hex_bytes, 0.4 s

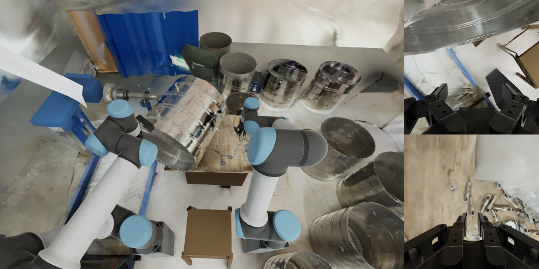R 257 1000 700, 0 100 0, 99 0 12, 18. L -285 759 440, 0 100 0, 76 0 -65, 85. Camera 1070, 0 82 57, 100 0 0

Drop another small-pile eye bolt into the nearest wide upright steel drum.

8137F09907FF8037C5C9C800800800800800800004
